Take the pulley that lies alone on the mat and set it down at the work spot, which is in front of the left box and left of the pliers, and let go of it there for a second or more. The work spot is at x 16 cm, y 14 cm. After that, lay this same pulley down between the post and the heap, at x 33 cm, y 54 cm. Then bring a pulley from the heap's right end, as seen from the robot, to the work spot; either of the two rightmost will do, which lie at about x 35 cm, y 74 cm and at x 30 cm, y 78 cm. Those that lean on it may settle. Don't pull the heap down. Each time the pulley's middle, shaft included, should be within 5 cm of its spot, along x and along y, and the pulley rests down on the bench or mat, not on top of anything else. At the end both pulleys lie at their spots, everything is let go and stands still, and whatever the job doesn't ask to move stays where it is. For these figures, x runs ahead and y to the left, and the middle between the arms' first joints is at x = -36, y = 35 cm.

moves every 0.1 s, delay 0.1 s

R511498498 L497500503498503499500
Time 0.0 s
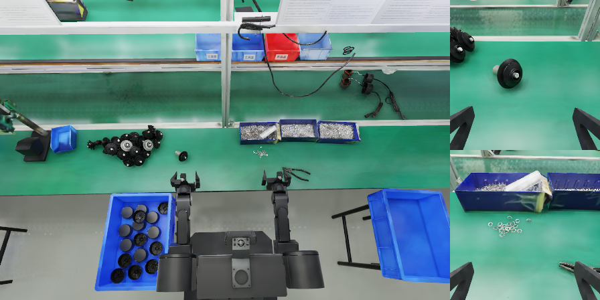C566 R574803356499535594600498502099e588802235 L457804353497534594600502503100e451802232

R522497496 L496503506495507498500
R537495494 L488499511494508499490
R543494491 L484500514493508498490
R539494491 L486502512494508498495
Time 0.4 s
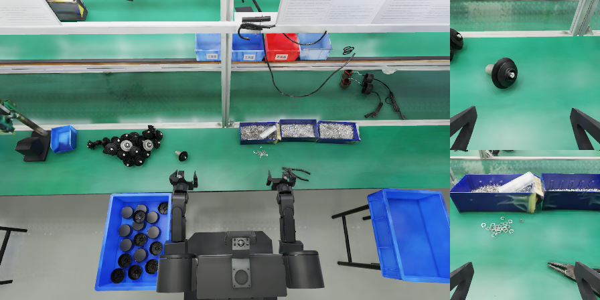C566 R582802355497535594600499503099e594800234 L456803355508541591600498493092e444800235

R538494492 L485504512493508499493
R539494492 L485505511492509498493
R541494492 L484503513493509498500
R542496491 L483504513492508499493
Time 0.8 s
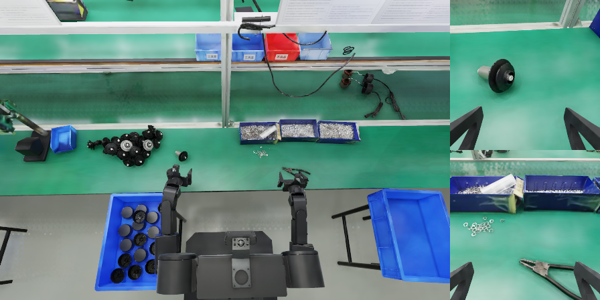C566 R596799352497535594600499503099e603797231 L453803359522548585597492479082e434797243

R541496492 L484505514491509498493
R538499492 L486504513493508498500
R533501493 L483506514491510498493
R529501494 L485508514488514496493
